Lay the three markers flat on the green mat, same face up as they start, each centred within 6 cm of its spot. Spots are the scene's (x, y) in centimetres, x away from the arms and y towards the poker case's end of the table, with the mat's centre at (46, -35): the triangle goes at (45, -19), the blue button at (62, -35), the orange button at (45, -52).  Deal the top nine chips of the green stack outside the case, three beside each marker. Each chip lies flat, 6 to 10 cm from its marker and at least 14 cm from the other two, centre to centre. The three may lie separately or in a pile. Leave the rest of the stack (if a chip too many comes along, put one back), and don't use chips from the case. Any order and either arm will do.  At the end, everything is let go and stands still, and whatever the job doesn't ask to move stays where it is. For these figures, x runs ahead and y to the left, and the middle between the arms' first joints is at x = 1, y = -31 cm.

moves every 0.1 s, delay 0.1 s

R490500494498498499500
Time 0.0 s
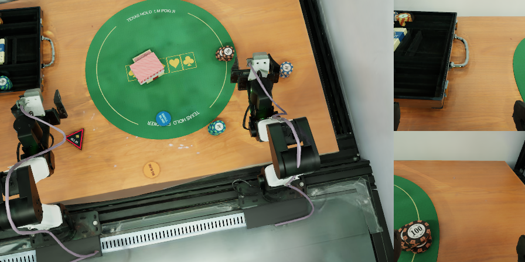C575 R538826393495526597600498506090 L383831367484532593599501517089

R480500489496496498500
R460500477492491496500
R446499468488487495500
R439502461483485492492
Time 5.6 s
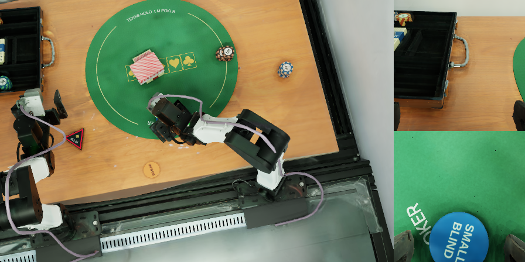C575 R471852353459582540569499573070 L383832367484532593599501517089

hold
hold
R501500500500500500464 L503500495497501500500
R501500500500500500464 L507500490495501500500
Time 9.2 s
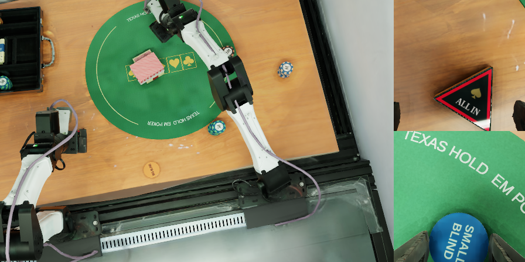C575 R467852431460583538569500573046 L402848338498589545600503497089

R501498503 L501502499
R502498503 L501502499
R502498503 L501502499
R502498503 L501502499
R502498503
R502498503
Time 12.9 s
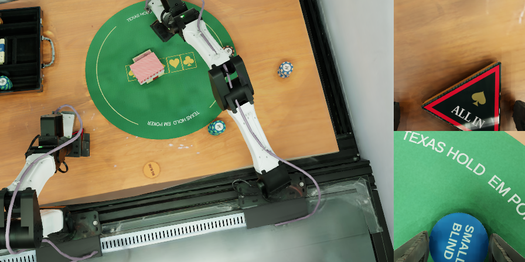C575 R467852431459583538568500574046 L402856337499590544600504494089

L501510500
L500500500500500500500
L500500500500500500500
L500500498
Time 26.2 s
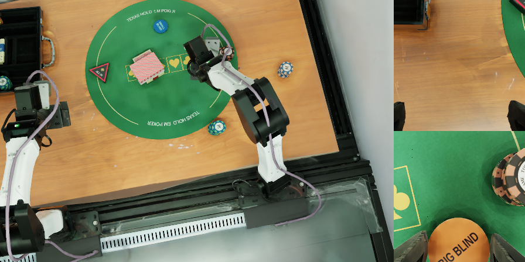C575 R505851395502590544600500495048 L393827351491586551599504511081

R504503500500502498490
R504503500500502498490
R504503500500502498490
R504503500500502498490
R504503500500502498490
R504503500500502498490
R503503500
R502503499
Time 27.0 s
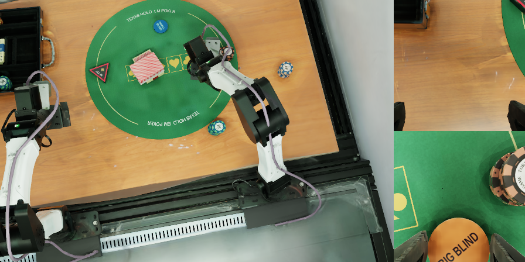C575 R506851395503590544600499494048 L393827351491586551599503511081

R501502499
hold
hold
hold
R500499499499500500514
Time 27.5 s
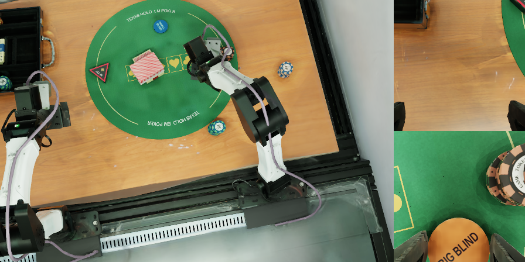C575 R506852395504590544600498493048 L393827351491586551599503511081

R500497499499500500506
R500496499499500500520
R500495500499500500512
R500492499499500499511
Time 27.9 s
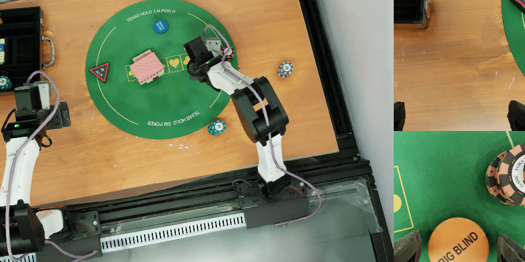C575 R507852395504590544600498493058 L393827351491586551599503511081

R500489500
R499475500500499500500
R498460501
R498445494501492501500
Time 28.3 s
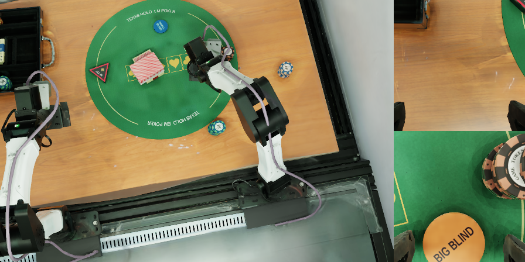C575 R507852393506591542600497493069 L393827351491586551599503511081

R498433485503487502500
R500437465503479502500
R502449446501473502500
R506473429497468500495
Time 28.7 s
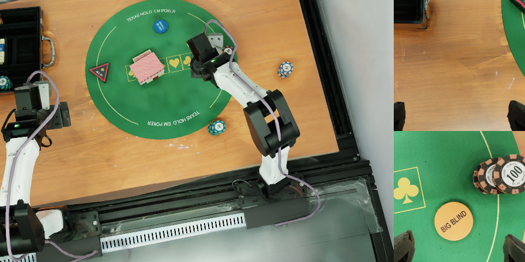C575 R509836390501589546600498500069 L393827351491586551599503511081

R504487422496465499495
R501494422496464499494
R500496422497463500500
R499497428498466500500
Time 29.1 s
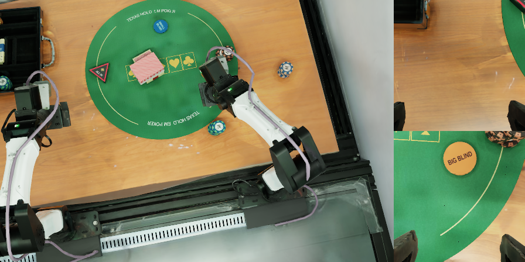C575 R512832370492589544597497524064 L393827351491586551599503511081

R500501432498469500500
R500509449498476500500
R499516462497482500500
R498519478497488500500
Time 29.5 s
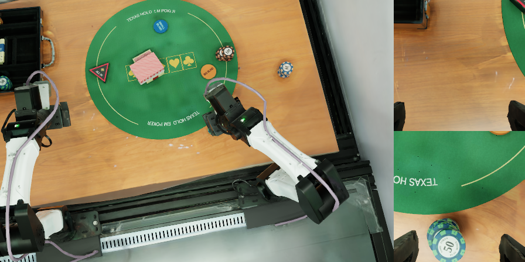C575 R514832349479589541586497550063 L393827351491586551599503511081

R495516488497491500500
R492507495499493502500
R490501499500494503500
R490498498501494503500
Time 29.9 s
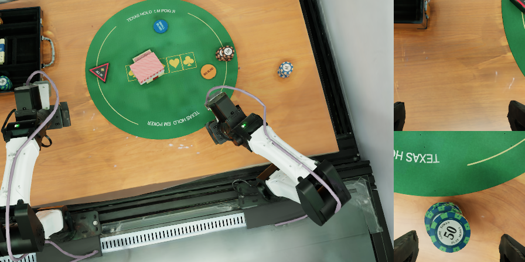C575 R516838345480591537584496554063 L393827351491586551599503511081

R491498497500494503500
R492499497500494503500
R493498497500494503500
R493498497500495503500
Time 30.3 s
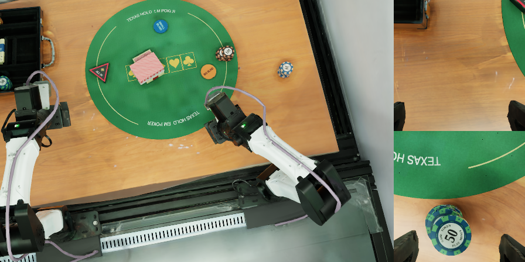C575 R515838346479590538584496554063 L393827351491586551599503511081

R493498497500495503500
R493497497500495503500
R493497497500495503500
R493497497500495503500
R493497497500495502500
R493497497500495502500
R493497497500495503500
R493497497499495503500
R493497497499495503500
R493497497500495503500
R493497497500495502500
R493497497500495502500
R493497497500495503500
R493497497499495503500
R493497497499495503500
R493497497500495503500
R493497497500495502500
R493497497500495502500
R492503496499496503500
R491508494499495503500
R491510494499495504500
R491510494499495504500
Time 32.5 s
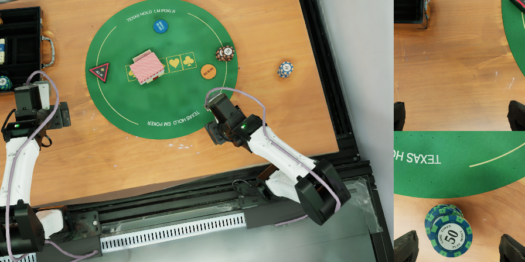C575 R515840345479590537584496555063 L393827351491586551599503511081

R490507497499496504500
R489506498500496504500
R490506498500496504500
R490506497500496504500
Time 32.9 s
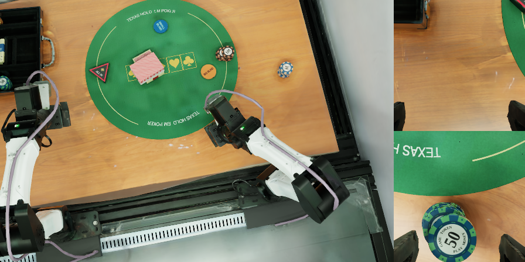C575 R515843345479591537583497555063 L393827351491586551599503511081

R490505497500496504500
R490502498499496504500
R491500498499496504500
R491498498499497504500
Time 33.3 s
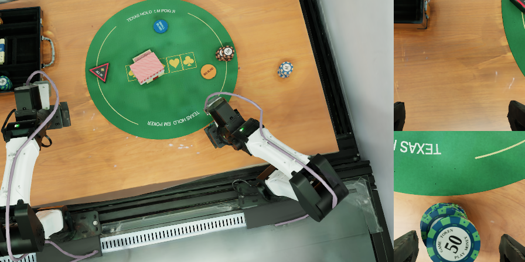C575 R515845345479590537583497556063 L393827351491586551599503511081

R492498498499497503500
R492498497499497503500
R492498497499497503500
R492497497499497503500
R492497497499497503500
R492498497499497503500
R492498497499497504500
R492497497499497504500
R492498497499497503500
R492498497499497503500
R492498497499497503500
R492498497499497503500
R492498497499497503500
R492498497499497503500
R492498497499497503500
R492498497499497503500
R493497497499497503500
